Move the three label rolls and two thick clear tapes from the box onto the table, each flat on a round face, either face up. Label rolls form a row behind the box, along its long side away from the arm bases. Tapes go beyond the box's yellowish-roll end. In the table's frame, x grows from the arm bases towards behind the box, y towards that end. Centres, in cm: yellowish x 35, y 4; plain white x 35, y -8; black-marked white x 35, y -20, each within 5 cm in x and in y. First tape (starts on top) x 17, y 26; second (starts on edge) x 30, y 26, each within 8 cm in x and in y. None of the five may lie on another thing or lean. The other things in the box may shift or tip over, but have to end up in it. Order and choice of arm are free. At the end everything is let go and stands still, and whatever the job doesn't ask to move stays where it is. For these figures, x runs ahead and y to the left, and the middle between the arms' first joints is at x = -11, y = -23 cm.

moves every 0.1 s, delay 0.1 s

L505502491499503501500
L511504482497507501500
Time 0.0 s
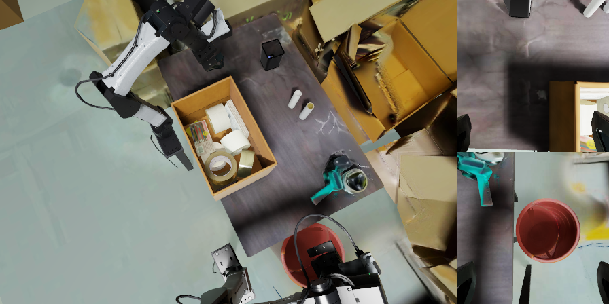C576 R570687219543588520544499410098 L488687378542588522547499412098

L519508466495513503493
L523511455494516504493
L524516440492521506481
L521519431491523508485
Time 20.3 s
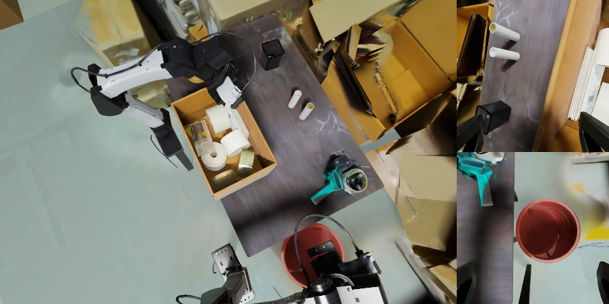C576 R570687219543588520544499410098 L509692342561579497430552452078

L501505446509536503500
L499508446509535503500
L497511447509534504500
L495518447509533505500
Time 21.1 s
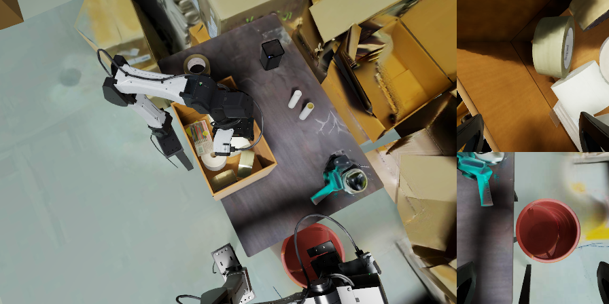C576 R570687219543588520544499410098 L509708307537590476412543522078

L506536479506509504500
L507526488504504501500
L507520494502501501500
L505511498
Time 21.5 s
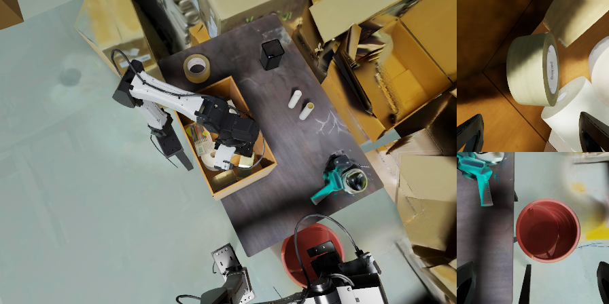C576 R570687219543588520544499410098 L509720302530593479412535532078

L503504500
hold
hold
hold
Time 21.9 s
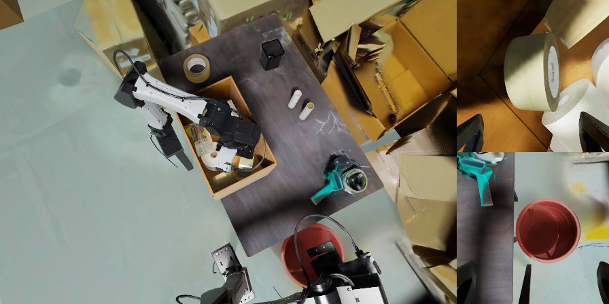C576 R570687219543588520544499410098 L510721301530593479412535532078

hold
hold
hold
L500498500
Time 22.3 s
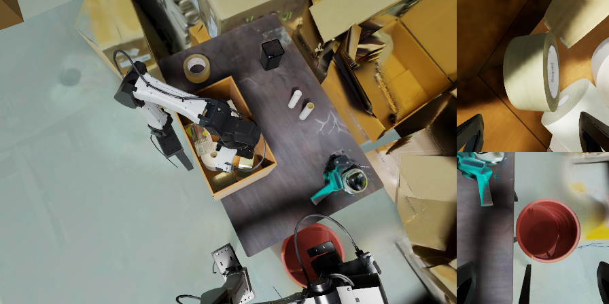C576 R570687219543588520544499410098 L510722302530593479412535532078

L500498500
L507505497498500497500
L515512494498500495500
L518522493498500496500
L520527491498500497500
L517530492
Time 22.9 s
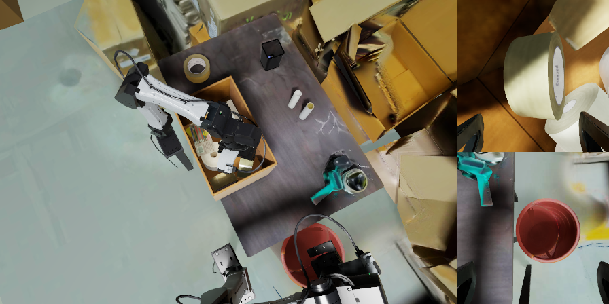C576 R570687219543588520544499410098 L513727300532592479413538532078

L514529492499500499500
L510522493499500500500
L507518494500500501500
L504511496
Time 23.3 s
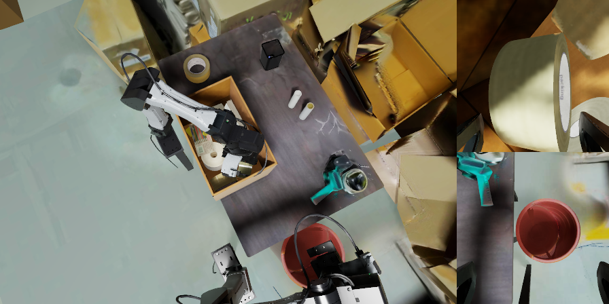C576 R570687219543588520544499410098 L515736299531593479413537533078

L502507498
L501504499
L501503499
L501503499
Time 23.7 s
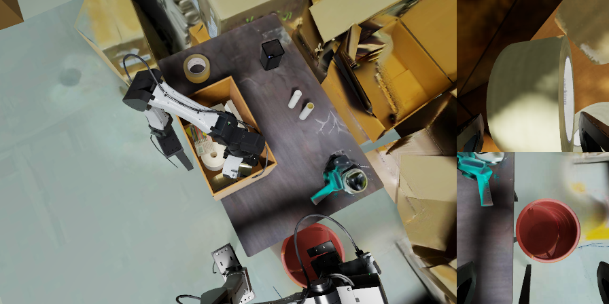C576 R570687219543588520544499410098 L516737299531593479413537533078

L500503499
L500503499
L500503500
L501503500
L501503500
L501503500
L500503500
L501503500
L501503500
L501503500
L501502500
L501502500
L501502500
L501502500500499501460
L501502500500499501460
L501502500500499501460
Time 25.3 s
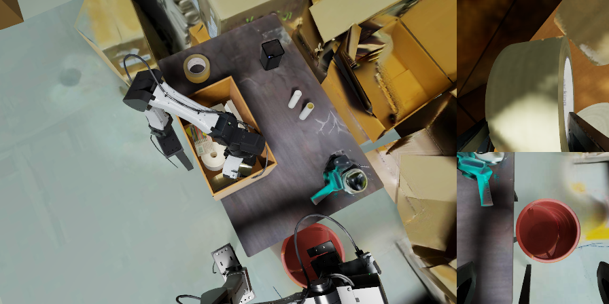C576 R570687219543588520544499410098 L516737299531593479413536533057

L500502500500499501460
L500502500500499501460
L500502500500499501460
L499487501499499499490
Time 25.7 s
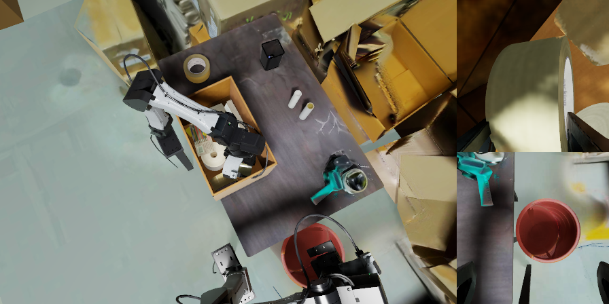C576 R570687219543588520544499410098 L516737299531593479413536533057

L497472502498499498490
L497451502497499496490
L497430502496499493490
L494422503496499493490
L490422505495499494490
L487435507495498496490
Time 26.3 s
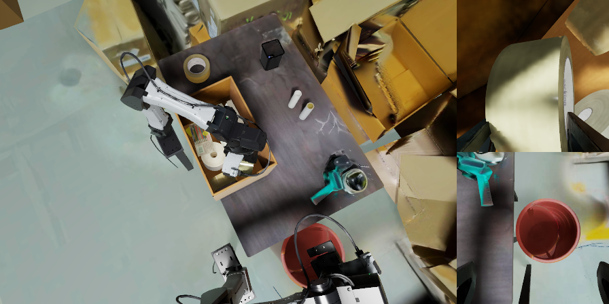C576 R570687219543588520544499410098 L516722298534591477414540532057

L485447509495497498490
L484476508497497503490
L486497507499498506490
L491499505499498505490
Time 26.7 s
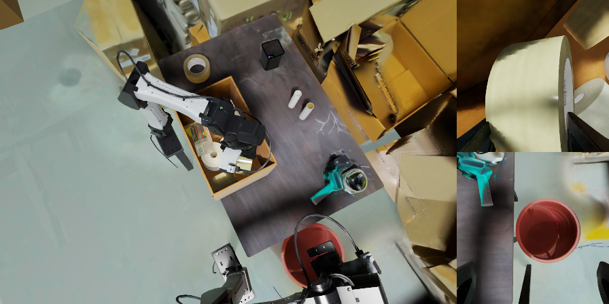C576 R570687219543588520544499410098 L513716300531592478413537532057

L494497504498499503490
L496496503498499502490
L497495503498499501490
L497494503497499501490
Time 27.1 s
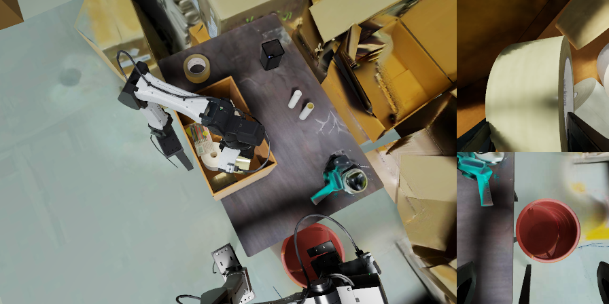C576 R570687219543588520544499410098 L512716300530593479412535532057

L497495503497499501490
L497495502497499501490
L497495502
L497495502
L497495502
L497495502
L497495501
L497494500
L498494499
L499494499
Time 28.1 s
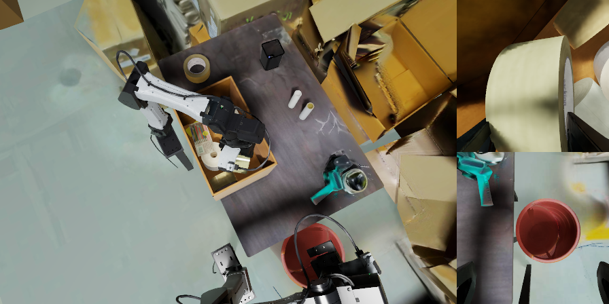C576 R570687219543588520544499410098 L511717301528593478411534531057

L500494499
L501494499
L501494499
L497472501490495497490
L494449502480491496490
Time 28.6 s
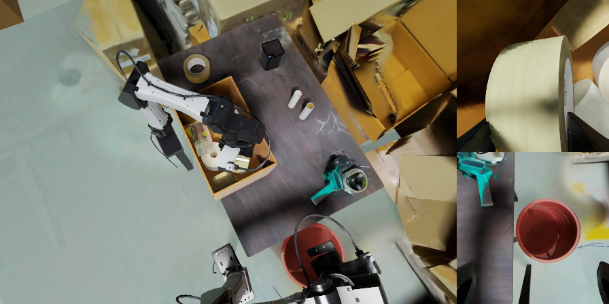C576 R570687219543588520544499410098 L511717301527593477410533530057

L491437509474485498490
L488430514471481499490
L485438516472480501490
L483448518472479505490
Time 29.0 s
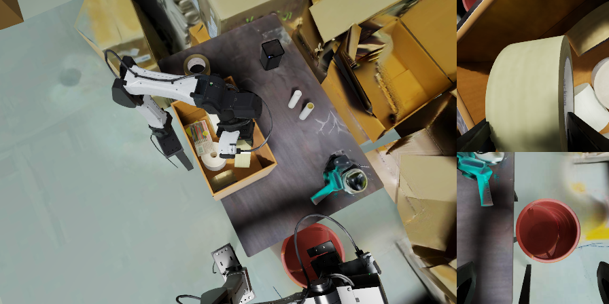C576 R570687219543588520544499410098 L510699308535585462408539501057

L484454518473479505490
L486453519473478504490
L486452519474478502490
L486451519474478501490
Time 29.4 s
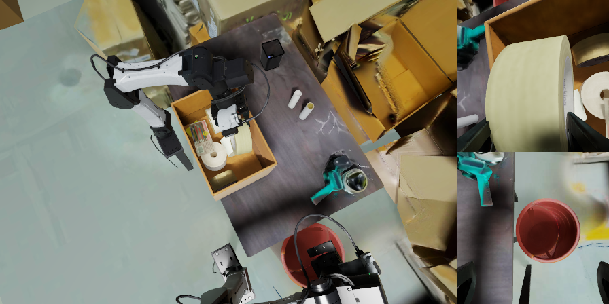C576 R570687219543588520544499410098 L507689318542578454410529467057

L487453520475478500490
L487455521475477500490
L488458523476477500490
L489460524477477499490
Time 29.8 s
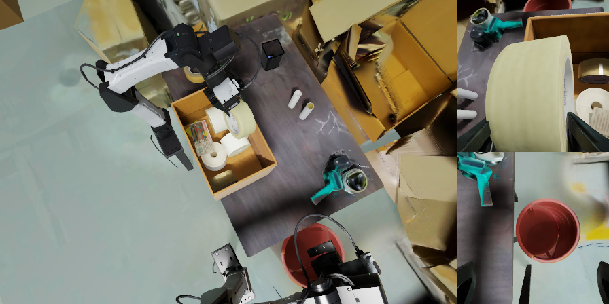C576 R570687219543588520544499410098 L505678330554569453424517437057

L491463527478476498490
L492465529479476498490
L493470533479475498490
L495473537480475498490
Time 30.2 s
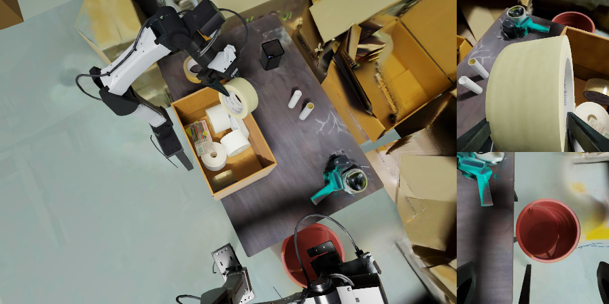C576 R570687219543588520544499410098 L502670344568562461448503415057

L496479542480475499490
L497482546480475499490
L495485549480475498490
L493487550481475498490
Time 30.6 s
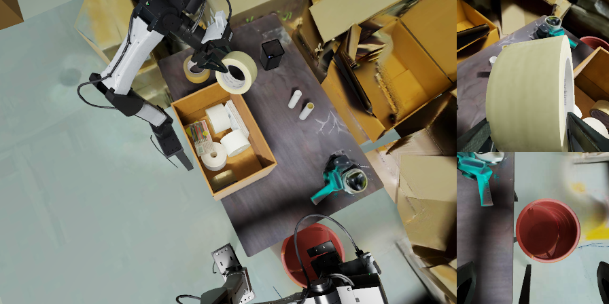C576 R570687219543588520544499410098 L499667361577559476479487403057

L489487551482474497490
L487487551483475496490
L484492553482475496490
L482496555481475495490
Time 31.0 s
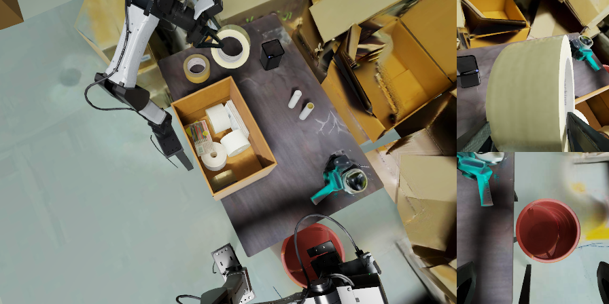C576 R570687219543588520544499410098 L492666380582557494512472405057

L480502557479476495490
L479506557479476495490
L482513558478478495490
L484521558476480495490
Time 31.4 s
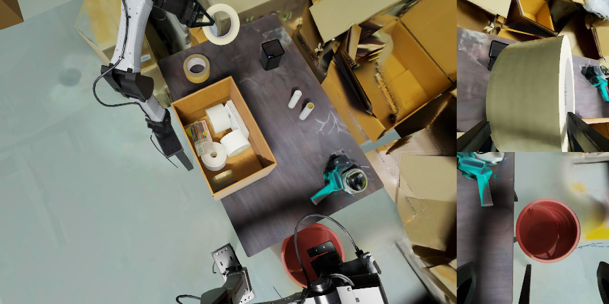C576 R570687219543588520544499410098 L483671400581558507541453422057

L492531558475484495490
L499540558475487495490
L509553551476492496490
L516561545476495496490
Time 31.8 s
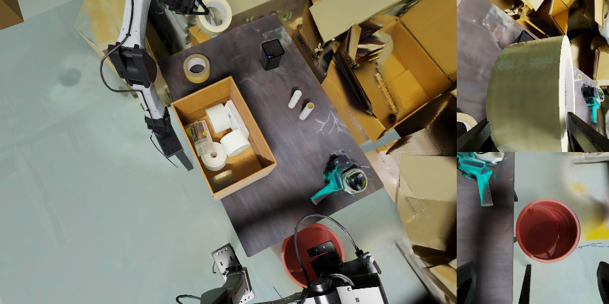C576 R570687219543588520544499410098 L479686417578562503554434448057

L522565536480498497490
L528569530481501497490
L534569521486503497490
L540568514489506497490
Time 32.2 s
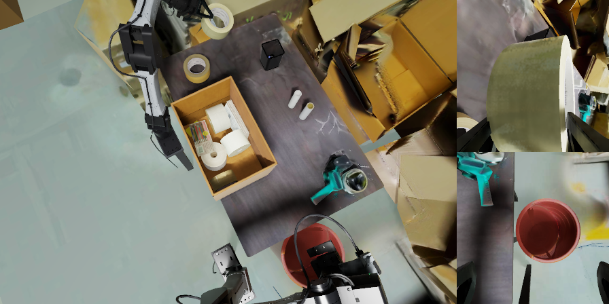C576 R570687219543588520544499410098 L483709428577563492558426466057

L541563505492507496490
L539559501495508496490
L531553499497507495490
L526549498498506495490
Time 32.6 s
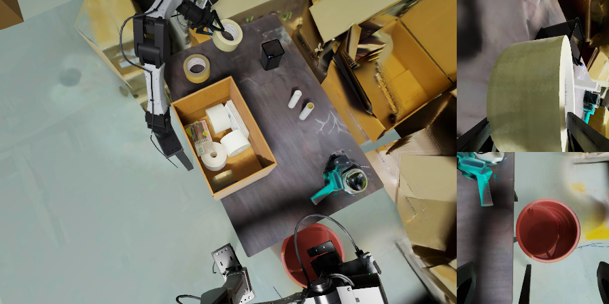C576 R570687219543588520544499410098 L492728428575564482557424469057

L519543498499504495490
L515538498498503495490
L512530497498502495490
L510525496497502495490
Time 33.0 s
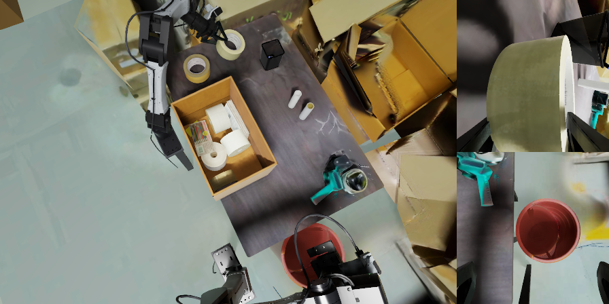C576 R570687219543588520544499410098 L494740428575564480557424469057

L507523493497502498490
L505523492496502501490
L505519492496502501490
L505516493496502500490
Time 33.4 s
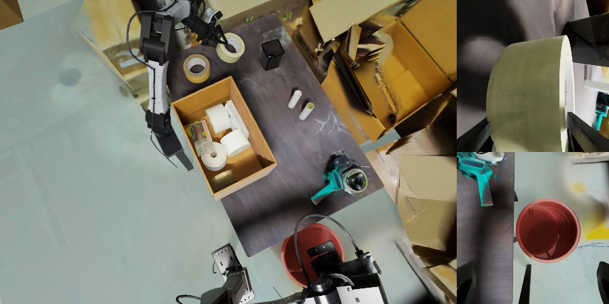C576 R570687219543588520544499410098 L493744428574564480558424470057

L506513493497503499490
L507512493497503499490
L507511493497503499490
L507511493497503499490
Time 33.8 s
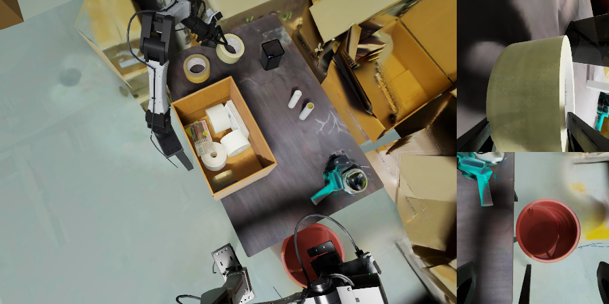C576 R570687219543588520544499410098 L493745428574565480558424470057

L507510493497503499490
L507509493497503498490
L507509493497503498490
L507509493497503498490
L507509493497503498490
L507509493497503498490
L507507493498503498490
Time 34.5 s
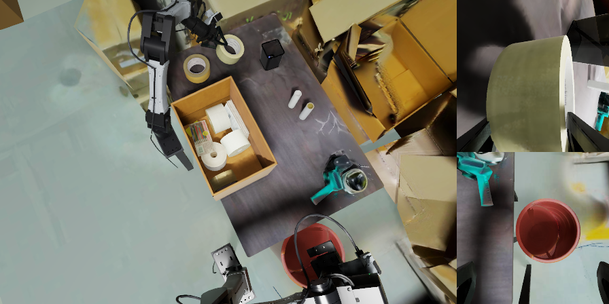C576 R570687219543588520544499410098 L493747428573565479559424471057

L506502494499502498490
L504500496
L503500497
L502500498
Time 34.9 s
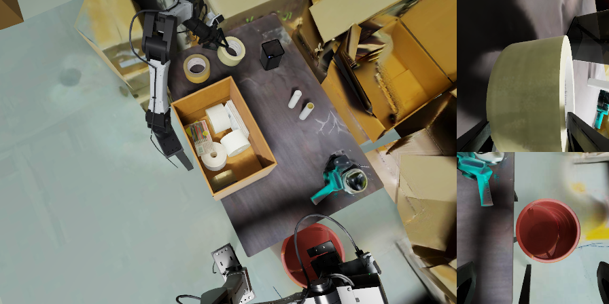C576 R570687219543588520544499410098 L495747427573564477558424471057

L501500498
L501500498
L502500498
L501500498
L501500498
L502500497
L502500498
L501500498
L501500498
R501498509501502501500 L504500496500501499517
R503497517501504501500 L506500495500501499517
R504493534502505501500 L508500494499501499532
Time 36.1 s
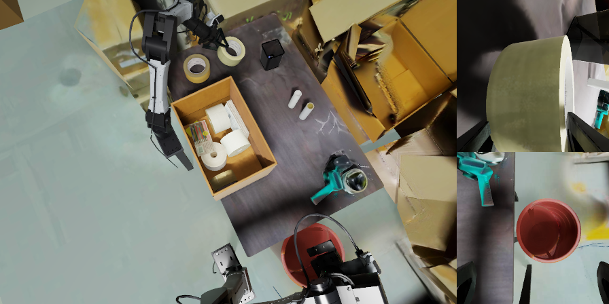C576 R570687222542588522545500411098 L495747427574564477557423470072

R504491545503506501500 L509501493499500500518
R499489557504506501500 L501501494499500500518
R495490563504506501500 L491500496499499500509
R487491566504506501500 L480497499500499500505
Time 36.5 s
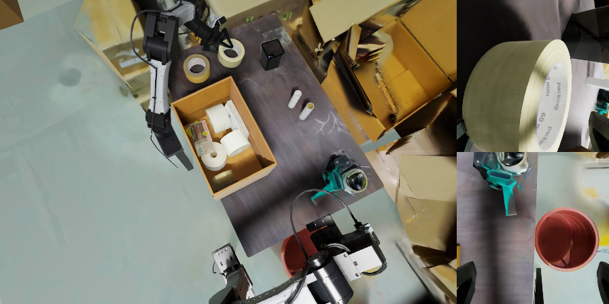C576 R570685239541588526548504412098 L497748425574563476557423470096

R482493566504506501500 L471495500
R476497563504507502495 L464484499
R472498561504507502495 L461473498
R466502557503507502495 L472461494498500502500
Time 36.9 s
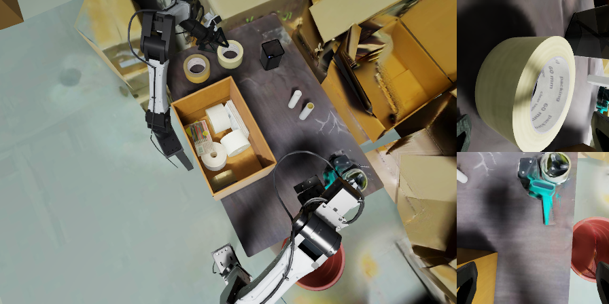C576 R560682267538587533551510415094 L489747426575562477556422471098

R463504556503507501500 L484449493498501502500
R458508552502507502500 L491443490497501503500
R456510550502507502500 L491439487497501503500
R453515545501508502500 L492443486498501503500
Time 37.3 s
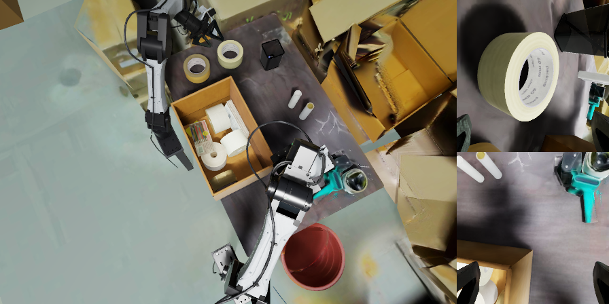C576 R544684288534586537553515416092 L487736428575562476556422472098

R451520542500508501500 L492449486
R450526537499508501500 L492458488500500502500
R450530535498508501500 L492465491501500502500
R451536531497508500500 L492474491
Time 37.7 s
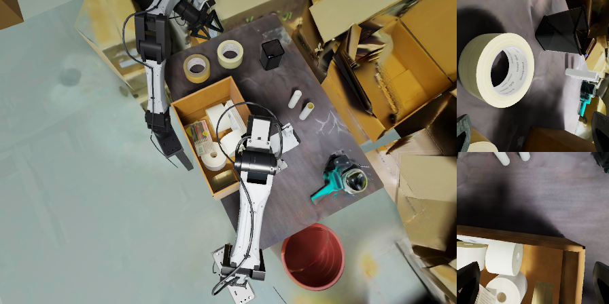C576 R524692302531588536553516416092 L487726427575562475556422472098

R451541529496508499500 L493478492
R454546524494508498500 L492482492
R457549522494508497500 L493483492
R466548518495507496500 L493483493
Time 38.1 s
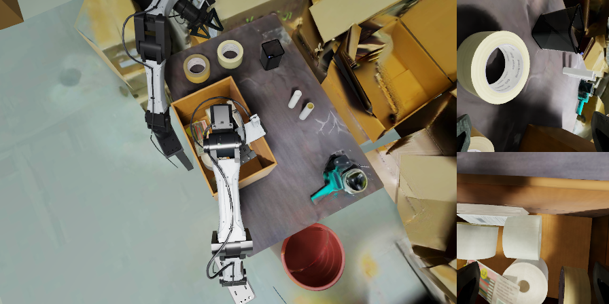C576 R505707311530591529551510415092 L487724427575562475556422472098

R472546514496506495500 L493483493
R482541512497505495500 L493483494
R488542509496504494500 L493484494
R499539506495504494500 L493483494502500502500
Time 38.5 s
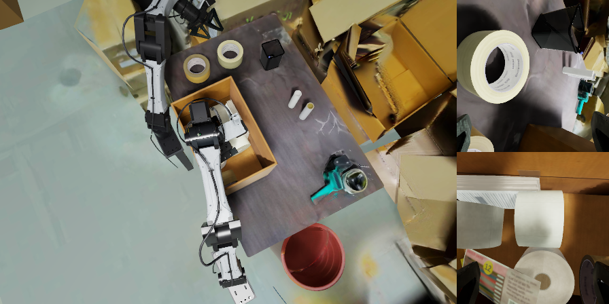C576 R495718315531591526550508414092 L487724427575562475556422472098

R506534502495503494500 L493483494503500502500
R508523500496502495500 L493484494502500502500
R508515499497502495500 L493484494502500502500
R507510499498502495500 L493484494503500502500
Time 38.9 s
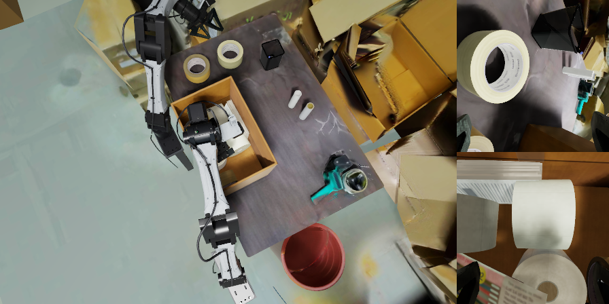C576 R494725316532592524549505413092 L487724427575562475556422472098

R507509498497502495500 L494484494503500502500
R508510497497502495500 L493484494502500502500
R508510497496502495500 L493484494
R508510497496502495500 L493484494503500502500
R507510496496502495500 L493484494502500502500
R507509497497502495500 L493484494502500502500
R507509497497502495500 L493484494502500502500
R508509497497502495500 L493484494502500502500
R508509496496502495500 L493484494502500502500
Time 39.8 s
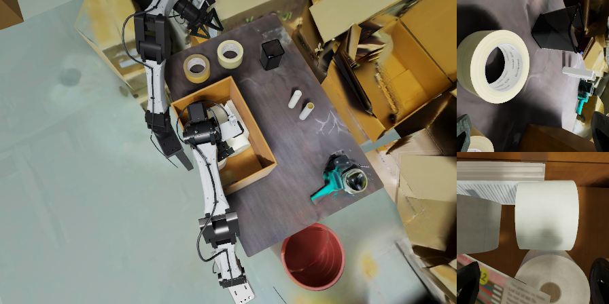C576 R494725316532592524549506413092 L486724427574562475556422472098

R508509496496502495500 L494485494503500502500
R507509496496502495500 L495490496
R507509497497502495500 L496497498
R507509497497502495500 L496504500
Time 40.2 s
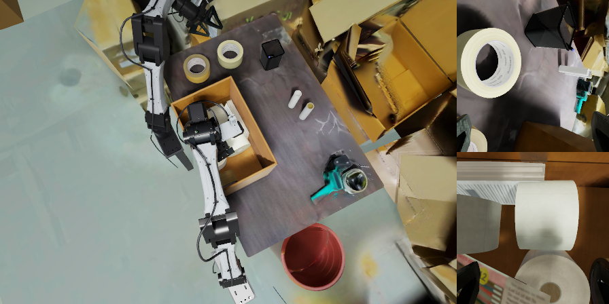C576 R494725316532592524549506413092 L486719425575562477555422469098

R507509497497502495500 L496506501
R508509496496502495500 L496506501
R508509496496502495500 L496506501
R508509496496502495500 L496506501
R507509497497502495500 L496506501
R507509497497502495500 L496506501
R506509497497502496500 L496506501
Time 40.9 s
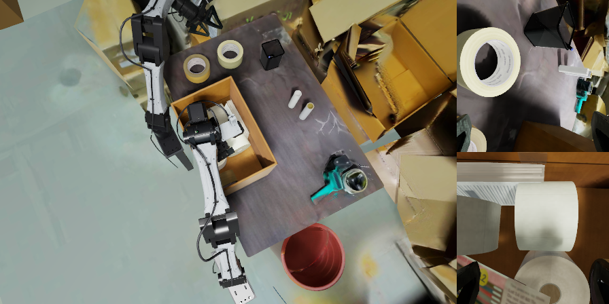C576 R495725316533591524549505413092 L486719425575562476555422470098

R506509497497501496500 L497506501
R505509497497501496500 L497506501
R505509497497501496500 L497506501
R506509496496501497500 L496506501
R506509496496501497500 L496506501
R505509496497501497500 L497505501
R504509497497501497500 L497505501
